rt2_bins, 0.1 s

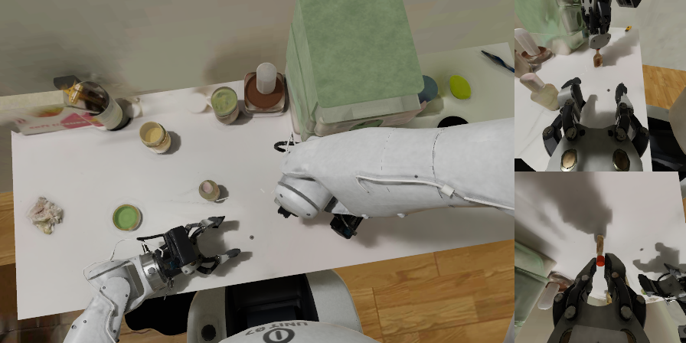R 311 -77 74, -1 1 -100, -73 68 1, 14. L 258 65 56, 29 -95 -10, -96 -29 0, 61. Camera 233 9 842, 19 -3 -98, -15 -99 0

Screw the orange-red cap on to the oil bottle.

0 129 128 126 128 128 128 255 128 128 128 128 128 128 128
